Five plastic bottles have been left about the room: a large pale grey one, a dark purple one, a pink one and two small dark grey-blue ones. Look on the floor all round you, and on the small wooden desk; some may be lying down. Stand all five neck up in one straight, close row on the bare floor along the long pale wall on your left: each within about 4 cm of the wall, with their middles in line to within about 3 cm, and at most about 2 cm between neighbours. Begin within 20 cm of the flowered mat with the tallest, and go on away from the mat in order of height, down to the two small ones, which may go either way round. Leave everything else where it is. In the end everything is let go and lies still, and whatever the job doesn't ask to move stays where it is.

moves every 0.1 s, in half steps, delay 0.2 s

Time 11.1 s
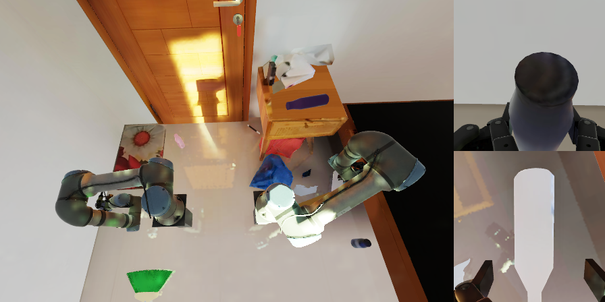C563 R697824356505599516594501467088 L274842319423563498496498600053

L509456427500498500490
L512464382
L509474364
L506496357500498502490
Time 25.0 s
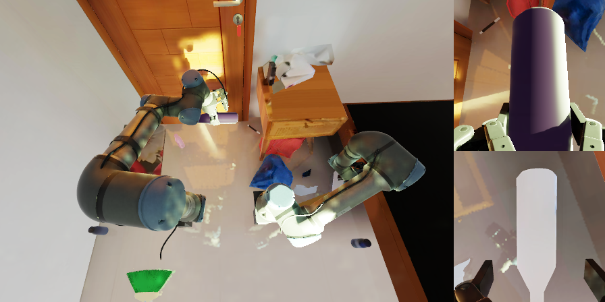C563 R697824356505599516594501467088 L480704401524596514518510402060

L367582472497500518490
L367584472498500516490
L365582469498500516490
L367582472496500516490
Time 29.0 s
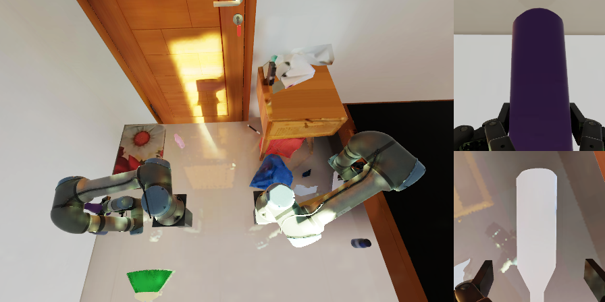C563 R697824356505599516594501467088 L276828312415553497504501400059

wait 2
R503524507 L498508500
R506550511500502498500 L494516499
R507582517 L490520498
R507596517 L492520501
R505598519 L496516501
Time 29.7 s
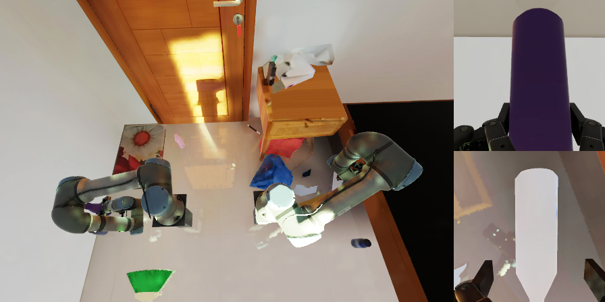C563 R698830357506598517594500466088 L276830312415553497504501400059

R506590517 L498512500
R502570512 L500506500500500500514
R505556509 L500502500500500500513
R501534504 L500502500500500500513
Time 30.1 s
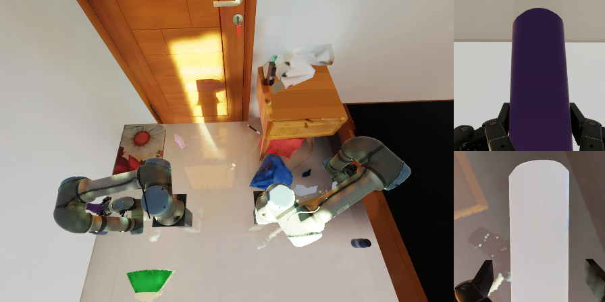C563 R699846360506598517594500466088 L275832313415553497504501400059

R502522502 L500500500500500500507
R500508502500500500460
R502504502500500500460
R500502500500500500460
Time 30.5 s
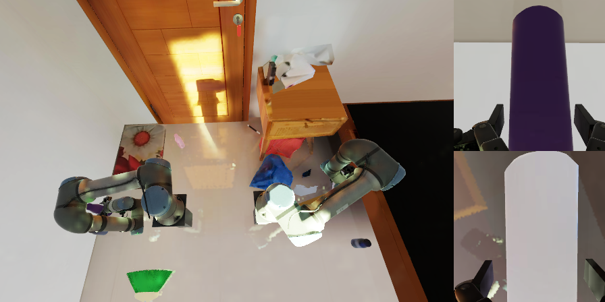C563 R699852361506598517594500466088 L275832313415553497504501400072

R498502500500500500460
R498502500500500500460
R498502498500500500460
R498502498500500502460
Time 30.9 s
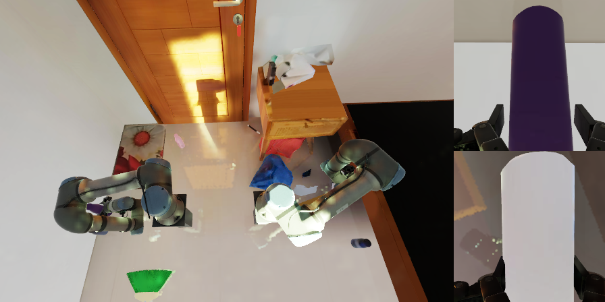C563 R699852361506598517594500466061 L275832313415553497504501400072

hold
hold
hold
hold
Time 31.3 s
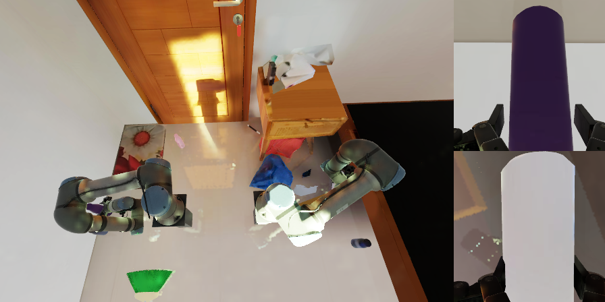C563 R699852361506598517594500466061 L275832313415553497504501400072

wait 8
R495482505 L514496500500500500507
R492464513 L528490500500498500507
R488424523 L550476502500498500507
R490400529500498498490 L562466501
R493368531499492492490 L577450510499506496500
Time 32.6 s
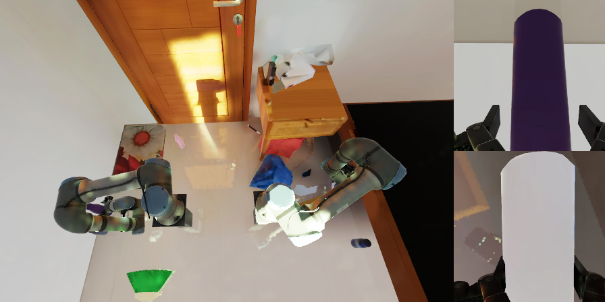C563 R698850362505599516594501466061 L277831313415553497504501400079

R501356533500486488490 L578440518497510491500
R502344527498486490490 L569436537493524481500
R495344521497490491490 L557438553490532474500
R470350510496500497490 L543444561488540472484
